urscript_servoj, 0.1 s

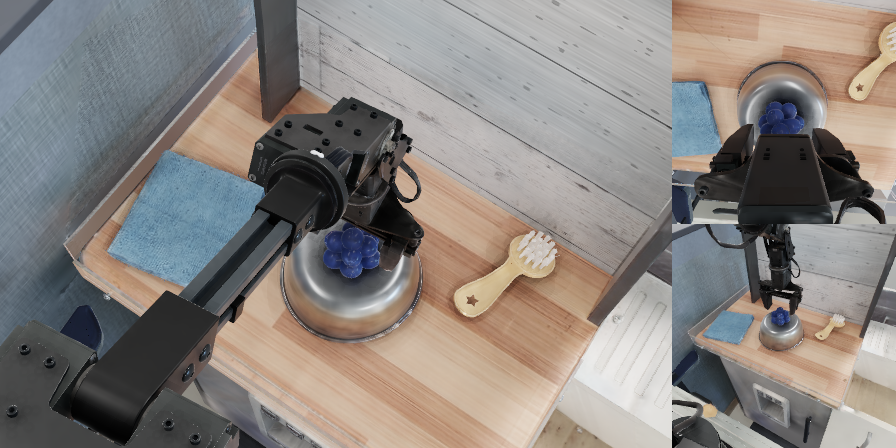R joints 9 12 17 1 59 -1, 320 47 95, -1 0 -100, 14 -99 0, 55. Camera 80 -107 779, 32 23 -92, 58 -81 0
servoj([0.1515, 0.2014, 0.2919, 0.0260, 1.0370, -0.0220])
rq_move(3)

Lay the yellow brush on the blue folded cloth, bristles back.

servoj([0.0463, 0.1949, 0.1953, 0.0268, 1.0697, 0.0402])
rq_move(82)
